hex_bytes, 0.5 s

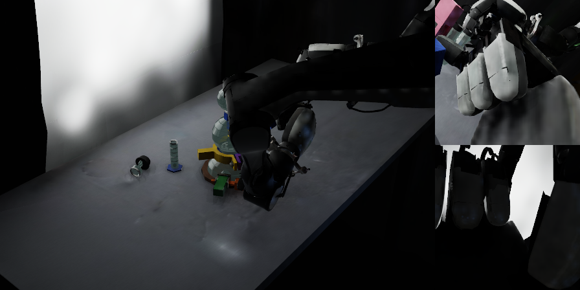R 202 577 1229, -79 20 -58, 60 3 -80, 29, tips 43 101 69, 46 46 74, 27 74 5, 40 74 -9, 51 73 -27. L 112 587 1118, -25 46 85, 81 -39 45, 15, tips 36 -93 67, 35 -51 69, 12 -75 5, 24 -76 -10, 38 -77 -26. Camera 737, 0 51 86, 100 0 0

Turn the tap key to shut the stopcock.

800800800800800800A2F8008008008008008008008008008008008008008008008027E18026D4800619FFF800800800800800800800800800800800800800800800
